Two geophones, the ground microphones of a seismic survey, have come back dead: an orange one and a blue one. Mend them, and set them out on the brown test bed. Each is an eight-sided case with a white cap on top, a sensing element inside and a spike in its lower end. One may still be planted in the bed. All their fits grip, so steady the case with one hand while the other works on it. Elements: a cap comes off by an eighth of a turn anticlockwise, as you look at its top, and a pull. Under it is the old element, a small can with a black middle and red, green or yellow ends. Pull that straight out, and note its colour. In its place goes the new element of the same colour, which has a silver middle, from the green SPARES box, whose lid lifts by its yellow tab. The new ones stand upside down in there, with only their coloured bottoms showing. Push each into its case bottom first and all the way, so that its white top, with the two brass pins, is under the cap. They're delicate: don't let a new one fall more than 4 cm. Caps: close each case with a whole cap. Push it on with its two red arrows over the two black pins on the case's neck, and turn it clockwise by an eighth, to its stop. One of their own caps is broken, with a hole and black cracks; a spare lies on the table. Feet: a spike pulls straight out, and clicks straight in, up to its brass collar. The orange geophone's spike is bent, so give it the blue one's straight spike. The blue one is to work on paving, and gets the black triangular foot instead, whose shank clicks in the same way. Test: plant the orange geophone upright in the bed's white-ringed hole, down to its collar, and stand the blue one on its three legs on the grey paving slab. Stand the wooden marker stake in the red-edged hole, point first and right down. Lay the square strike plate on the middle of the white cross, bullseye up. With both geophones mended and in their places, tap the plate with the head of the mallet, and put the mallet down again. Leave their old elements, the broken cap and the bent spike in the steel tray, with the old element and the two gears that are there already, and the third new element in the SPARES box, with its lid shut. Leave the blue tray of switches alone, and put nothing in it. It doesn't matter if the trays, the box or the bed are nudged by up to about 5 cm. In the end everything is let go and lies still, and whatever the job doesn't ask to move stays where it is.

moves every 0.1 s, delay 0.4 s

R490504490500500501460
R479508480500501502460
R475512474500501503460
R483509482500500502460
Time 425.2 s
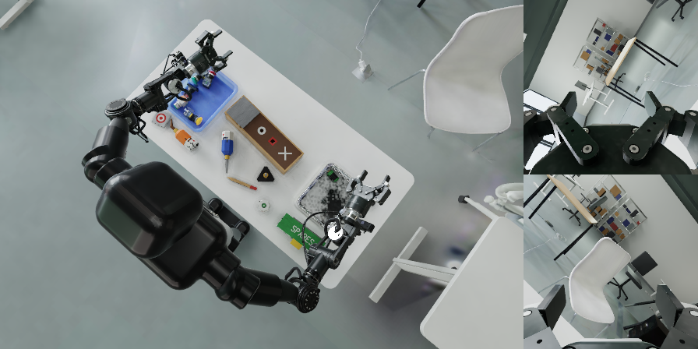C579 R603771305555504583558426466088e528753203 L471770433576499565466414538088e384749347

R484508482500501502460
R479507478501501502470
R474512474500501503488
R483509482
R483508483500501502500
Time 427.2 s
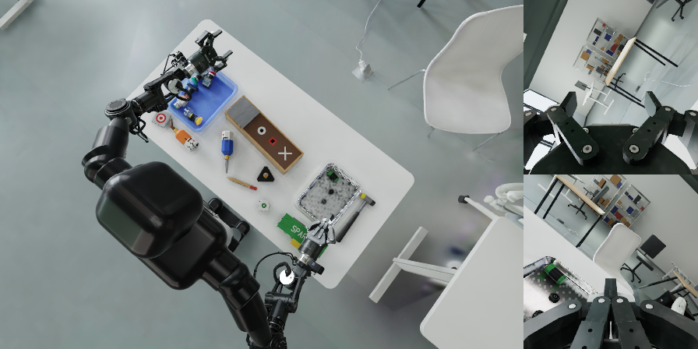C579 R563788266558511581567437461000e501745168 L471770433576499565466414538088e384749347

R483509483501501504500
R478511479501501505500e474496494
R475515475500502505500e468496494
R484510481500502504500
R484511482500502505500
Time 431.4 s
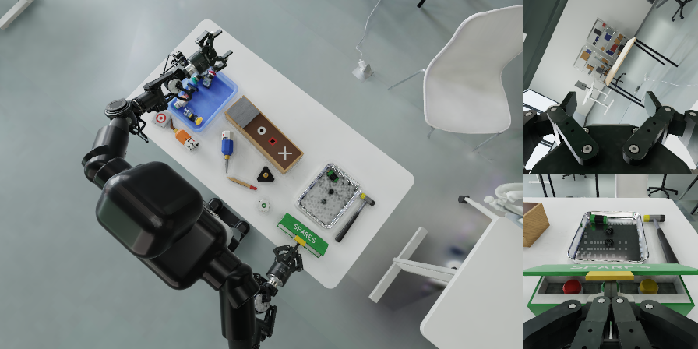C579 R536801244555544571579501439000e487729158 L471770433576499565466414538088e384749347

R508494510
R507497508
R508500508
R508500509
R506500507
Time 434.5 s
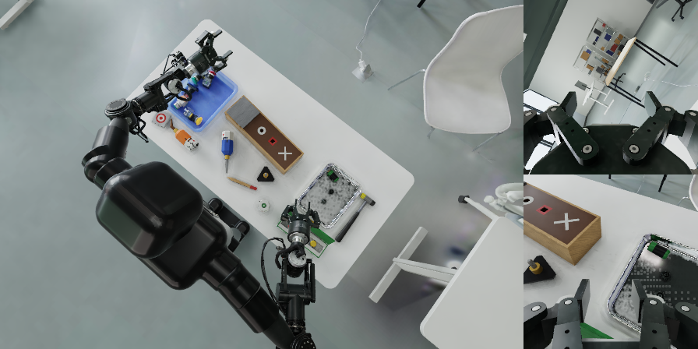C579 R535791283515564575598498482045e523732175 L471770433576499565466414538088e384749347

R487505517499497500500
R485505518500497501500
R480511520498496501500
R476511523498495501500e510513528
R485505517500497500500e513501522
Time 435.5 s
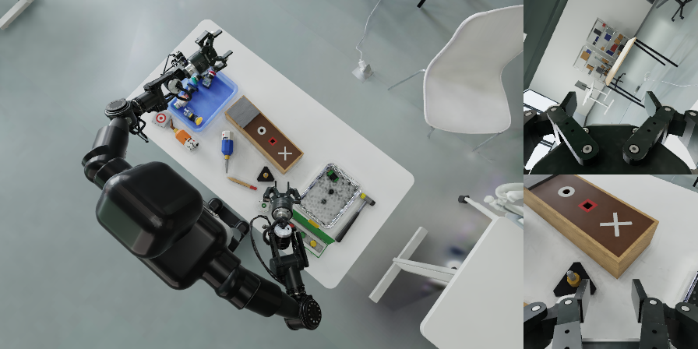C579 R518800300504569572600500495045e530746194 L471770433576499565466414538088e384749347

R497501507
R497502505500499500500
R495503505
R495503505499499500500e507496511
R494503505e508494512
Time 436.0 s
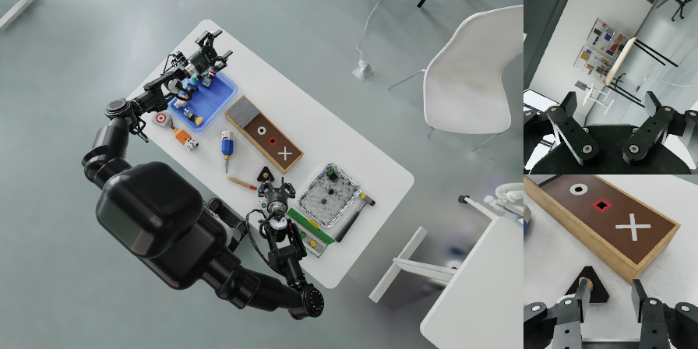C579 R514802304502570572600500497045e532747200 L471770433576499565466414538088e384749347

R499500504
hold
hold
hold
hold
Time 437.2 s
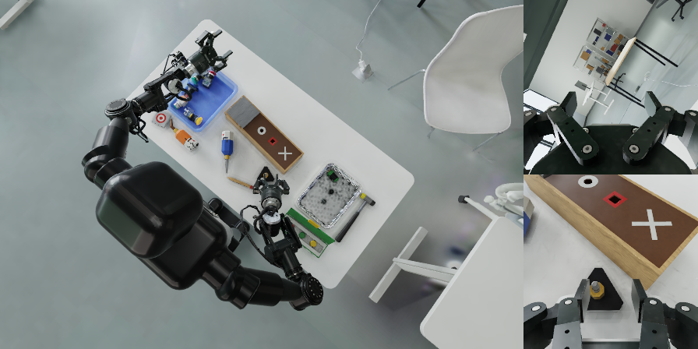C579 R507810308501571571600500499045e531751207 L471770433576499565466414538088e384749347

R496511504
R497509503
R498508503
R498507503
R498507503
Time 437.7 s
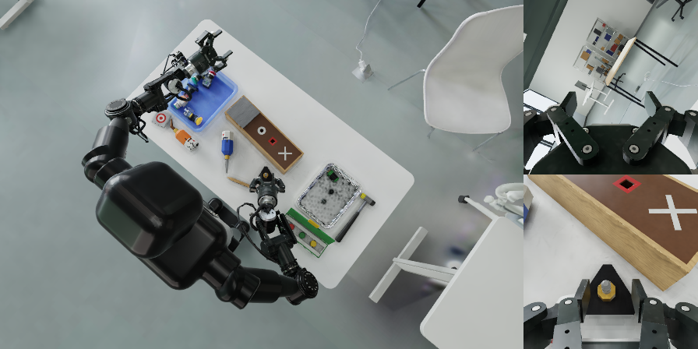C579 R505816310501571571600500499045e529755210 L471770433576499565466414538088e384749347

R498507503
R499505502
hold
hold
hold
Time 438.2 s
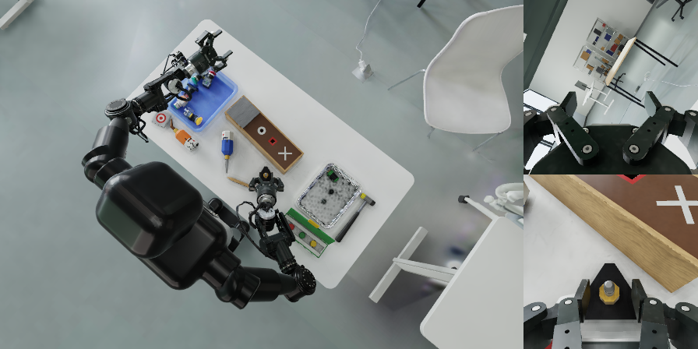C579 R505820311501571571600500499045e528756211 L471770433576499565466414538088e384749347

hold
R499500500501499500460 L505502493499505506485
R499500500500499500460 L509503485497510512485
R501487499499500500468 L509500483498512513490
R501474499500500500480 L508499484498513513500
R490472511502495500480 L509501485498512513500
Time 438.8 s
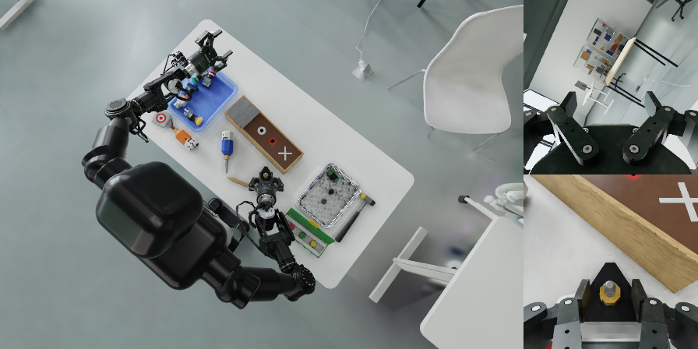C579 R504820312500570571600500500032e528756212 L472772431578502563470414540083e383747348

R478480518501491499480 L509499485498512513500
R482487515501493500490 L506499491499507508500
R479494516501492501490 L505497493500506506500
R474500520501489500490 L506502488498508509500
R473499521501489500490e505493531 L506499489498508508500
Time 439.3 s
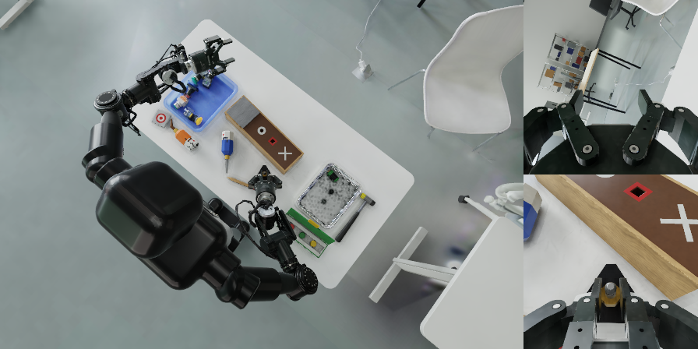C579 R500812314496571570600500505020e529755215 L477774422586526543502413549073e379740352

R474499521501490500490e505490533 L505499488499508508500
R474498524501488499490 L504502486499509510500
R474499521501489500490 L504501487499508508500
R484504513501494500490 L504501484498509509500
R492510506e500495513 L502506478497511513500
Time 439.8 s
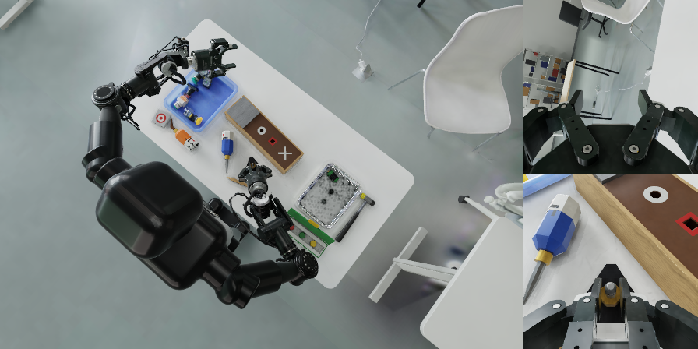C579 R489812322485571568598500522020e530754226 L479775416587539531521416550073e381735354

R495513504500498500490e501495511 L502505474498512513500
R497512505 L501506472498512513500
R495512504501498500490 L498508468498512513500e505479506
R494512503 L497509466498512512500e505478506
R496508502 L496504481499508508500
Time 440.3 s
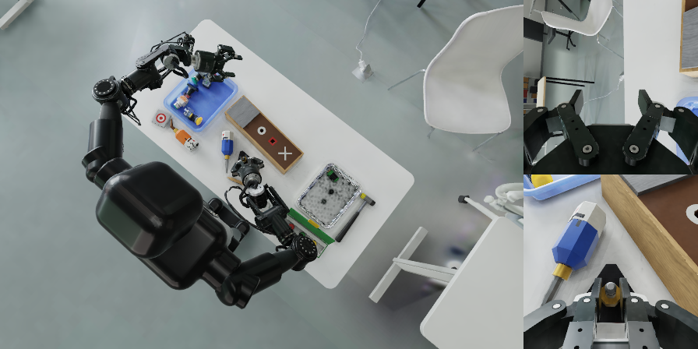C579 R481817328477571566595500532020e529752236 L480779404579560511550427546073e384729357

R497502501 L496504482499507507500
R498500500e502496504 L494510473498509509500
Re503495504 L495508475499508508500
L493506476499507508500
L491509471498508509500
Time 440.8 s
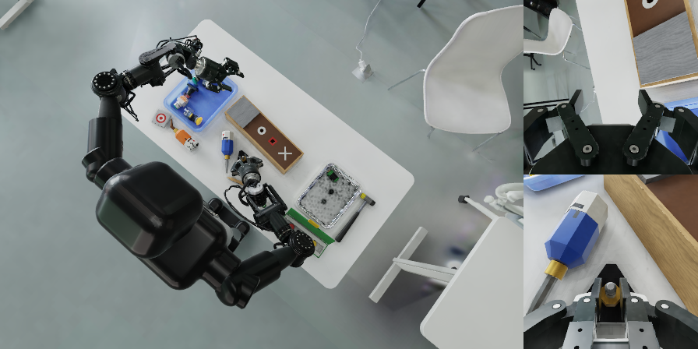C579 R480820330477571567594500533020e528753238 L479783391569573497568438540073e386722359

L491509472499509509500
L492509472499508508500
L492510468499509508500
L491512466498509509500
L491511467498509509500
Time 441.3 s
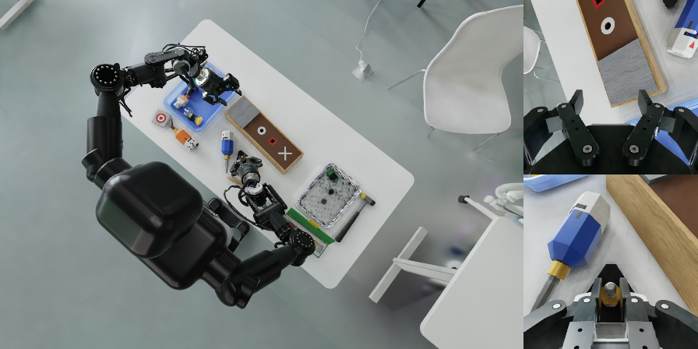C579 R480820330476571567594500533020e528752239 L474789376554583485582452531073e389713360

L491511468499509508500
L490511467499509508500
L494507480499505505500e514489498
L495507480499505505500e517489497
L492510474499507508500
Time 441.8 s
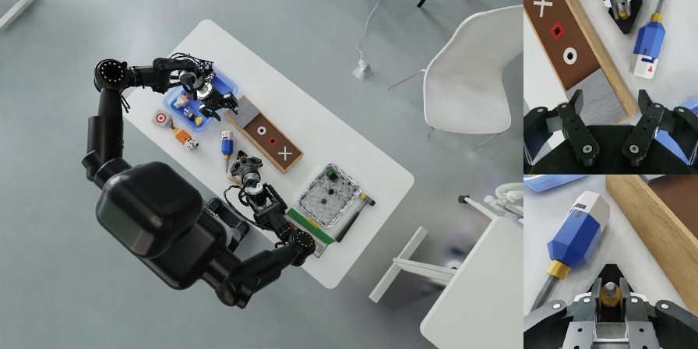C579 R480820329476571567594500533020e528752239 L468796360538589475592466519073e395707360

L491511468498509508500
L495507479498506505500
L495506484499504504500e517492496
L495506484499504505500e519490494
Re502496503 L496505484500505504500
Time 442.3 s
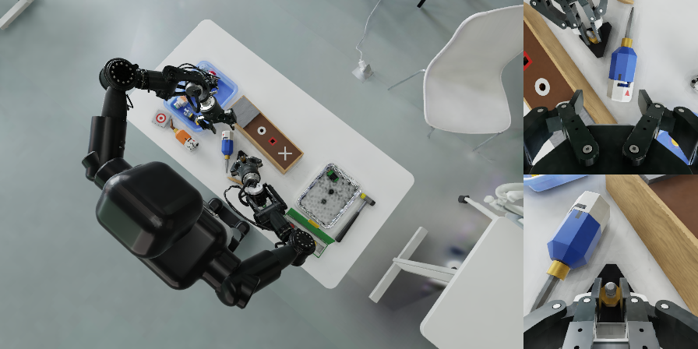C579 R480820329476571567594500533020e528752239 L464801347523592469597478509073e402703359

Re502496503 L497504487500504503500
L496504490499503503500
L497503492499502502500e517491493
L498503493500502502500e519488492
L499502494501503502500
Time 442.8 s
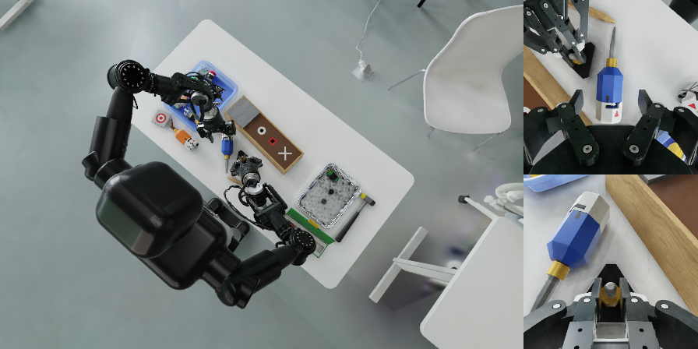C579 R480820330476571567594500533020e528751240 L461804340515593467599485503073e409701357

L499502492500502502500
L497503492499502502500
L498501495e512494494
Le510493494
L502499502
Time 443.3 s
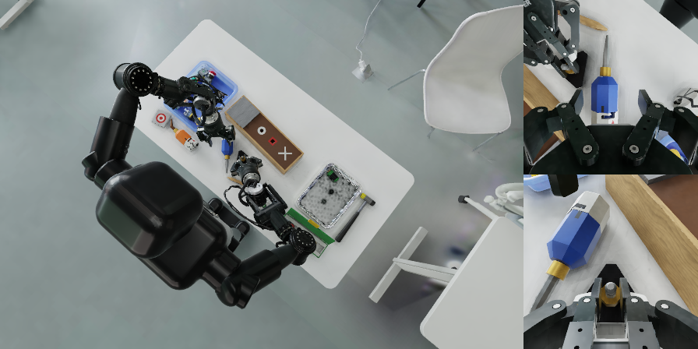C579 R480820329476571567594500533020e529751240 L460805336510593466599489500073e414698355

hold
hold
hold
hold
hold
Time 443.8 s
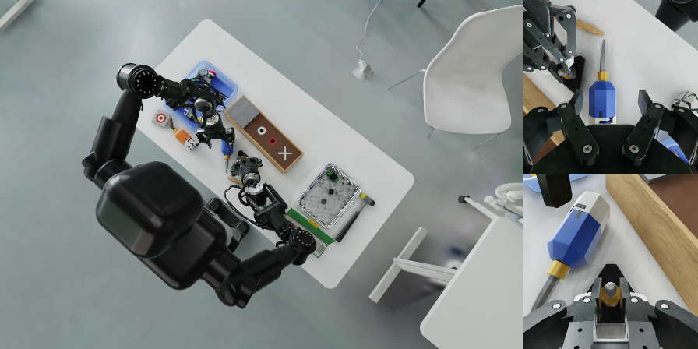C579 R480820329476571567594500533020e529751240 L460805335509593465599490498073e417697353

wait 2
R500500500500499500518 L506513505500502500500
R500500500500499500518 L511526510499505500500
R500500500500500500515 L506522506499504501500
R502487494 L502514500e516507492
R504473488 L501510499500499500500e516500491
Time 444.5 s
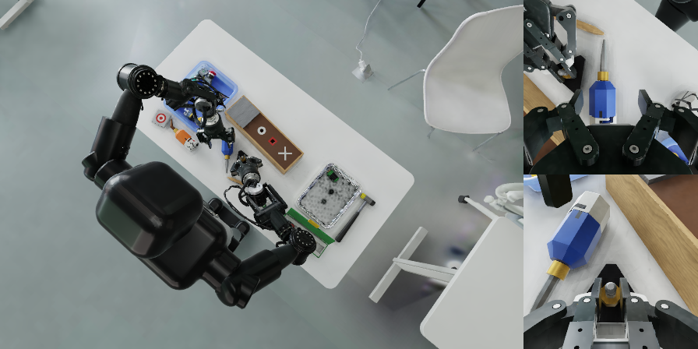C579 R480820330476571567594501534022e529750240 L461807336509593465599490497073e418699353

R507468488 L502509501
R515474486501499500500 L502508500
R522478484502499500500 L501510500500499500500
R524481484 L501510499
R525482483502500500500 L500510500500498501500e509505494
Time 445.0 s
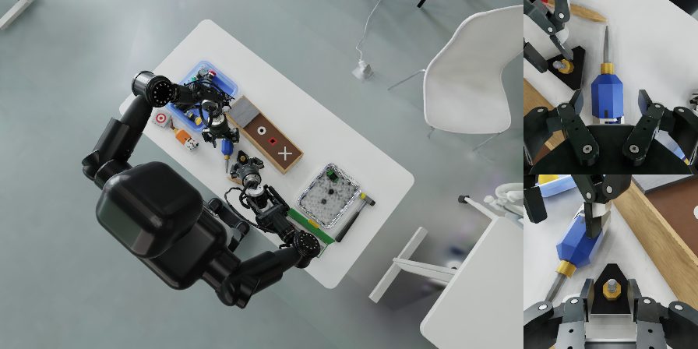C579 R481812326476571566594501534037e533747236 L463815338508593464599490495073e425705351

R527482482 L501510500e510505494
R528484482501501500500e513474475 L501509500
R527483483502501500500 L502510499500499500500
R527484481 L501510500
R527485482501500500500 L500510500501499500500
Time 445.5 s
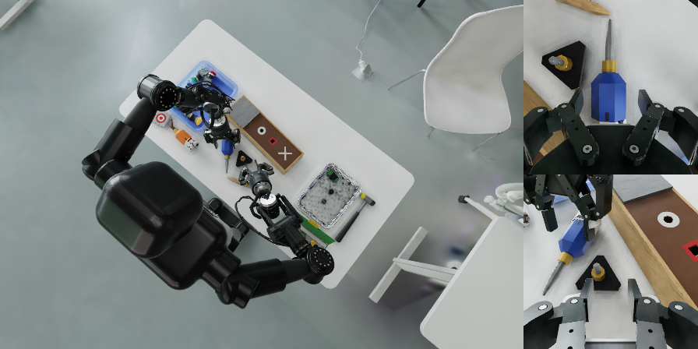C579 R492803317474569568594500535037e540738225 L464819338508593464600490497073e427708349

R527483483502500500500 L500506499
R528484482502500500500 L499503499
R526485483 L499501499
R517491490
R513491493501500500500
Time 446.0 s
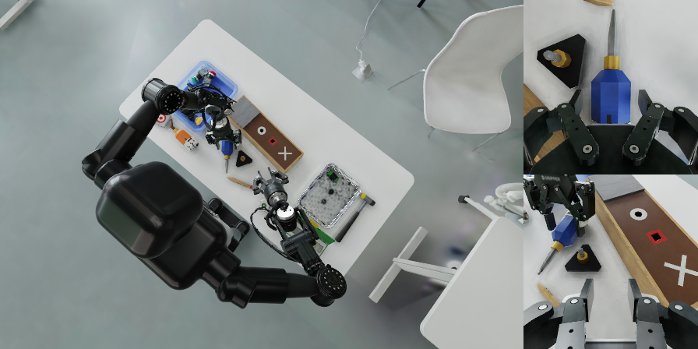C579 R504794308474567570594501535037e544726212 L465823339509593466599490499073e429711348

R511491492
R514492492501501500500
R511494494
R508495495
R507496495501500500500
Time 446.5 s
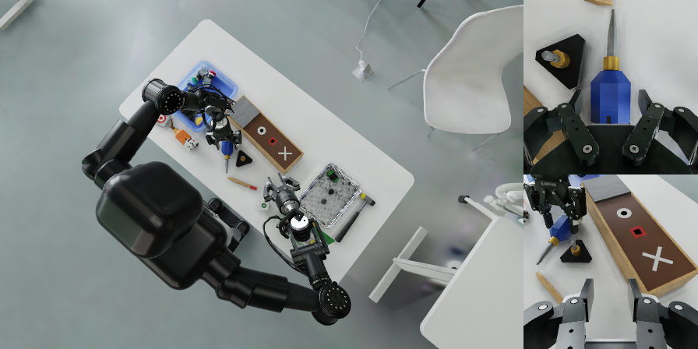C579 R513789302473565571594501535037e544718203 L465823338509593466599490499073e429712348

R506495496
R507497496
R506496496
R505496497 Le504499497
R503498499 Le504499497
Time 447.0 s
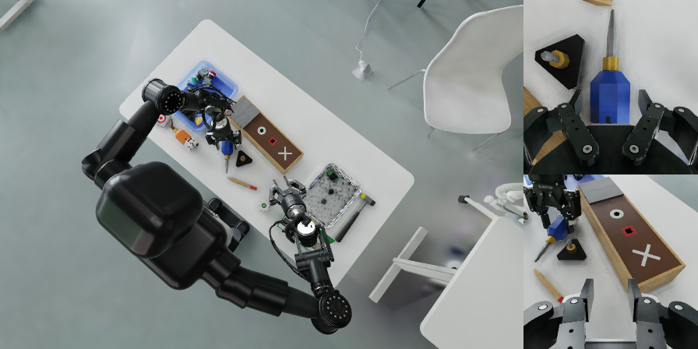C579 R517787299474564572594500534037e543715199 L465824338509593466599490499073e429711348

hold
hold
hold
hold
hold
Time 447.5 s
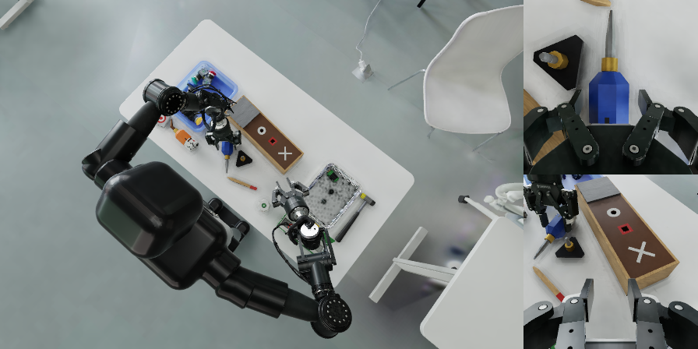C579 R519786298474564572594500534037e543713198 L465824338509593465600490498073e430711348

hold
hold
R498498503501495493505 L500500500500500500460
R495498506501490487505 L500500500500500500460
R493497508501488485500 L500485500500500500460
R493497508501488485500 L500470501500500500460
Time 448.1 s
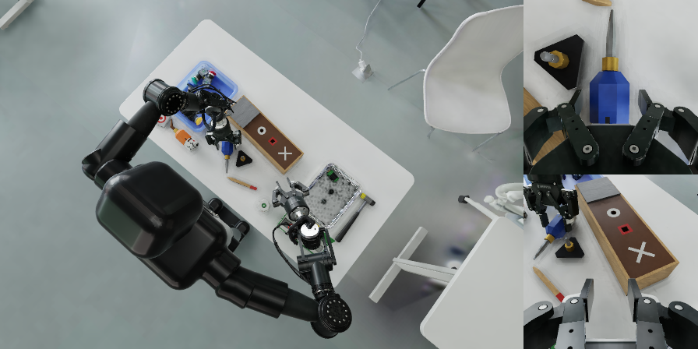C579 R519786298474564572594500534037e543713199 L465824338509593465600490499073e430710348

R495498506501493491500 L502475503500500499460
R494498505500494492500 L506475507501504495460
R495499505500491489500 L507469507502508492490
R494498506501492491500 L508472509502506492490
R494499505500492490500 L508472510502508491490
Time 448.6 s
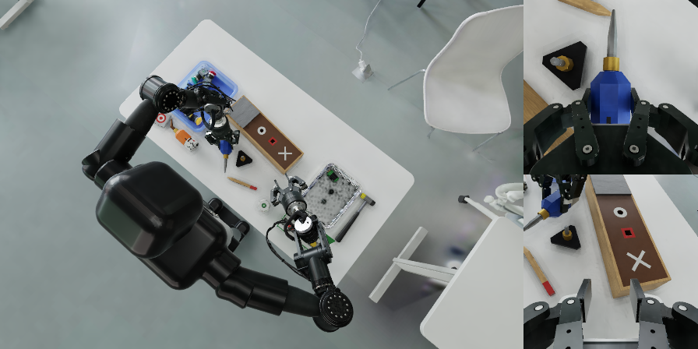C579 R517784301477569569584478549042e544713202 L465816339509593466599490498050e429704348

R494499506501490487500 L509469511503511488490
R494498505501492491500 L509476510502507491490
R493498504500492491500 L509478508503507490490
R494498506501490486500 L511475509505511487490
R492497508502488485500 L513472509505511485490
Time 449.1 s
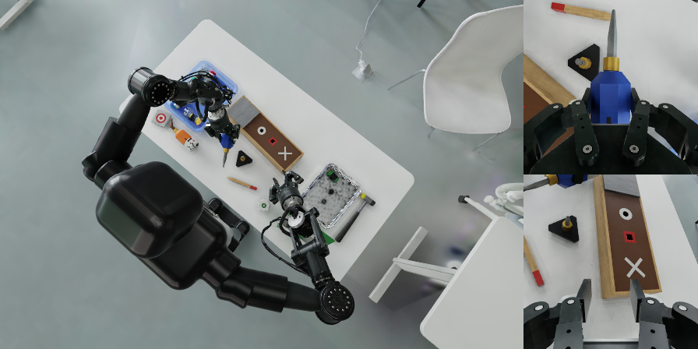C579 R516784304482572567570462561042e546713207 L468802342518593467595475481050e424694349

R492498508502488485500 L513475508506510484490
R492498507502488485500 L512479506507509484490
R491498507502488485500 L512481504507509484490
R492498507502488485500 L511484503507509484490
R491497507502488485500 L511486502507508484490
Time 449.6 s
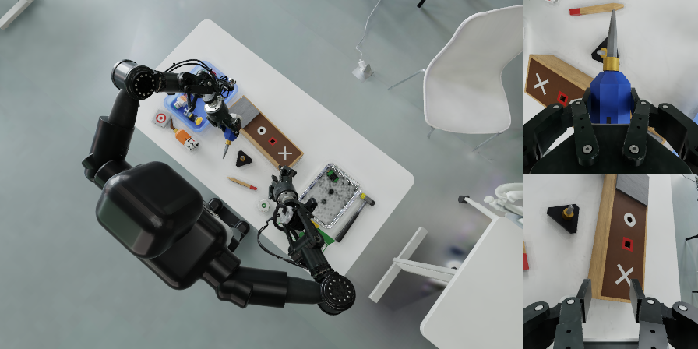C579 R514783307488575566547446570042e546712213 L473791346532590470582458461050e416687350

R492497507503488485500 L510488501508507484490
R492497508503487485500 L510490500508507484490
R493498507503488485500e498489519 L509492499508507484490
R492498507504488485500 L509492499508507484490
R492497508505488485500 L509492498509507485490
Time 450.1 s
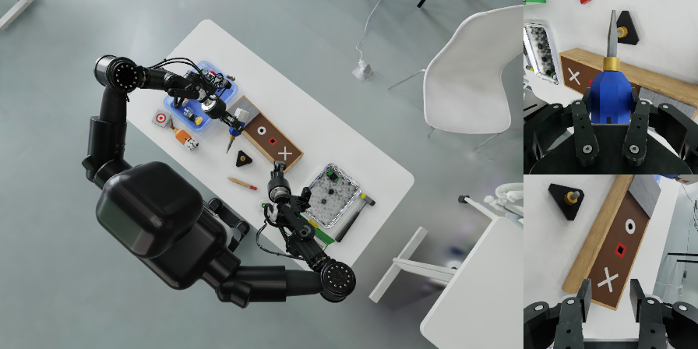C579 R511781311496574567514434573042e547709222 L479784348552582476560445442050e407685353

R492497507504488485500 L509491499510507485490
R492498507504487485500 L509490497510507485490e488509506
R492498507505487485500 L509490498510506486490e489510505
R493498507505488486500 L509489497511506486490
R492498507505488486500 L509488496512507487490
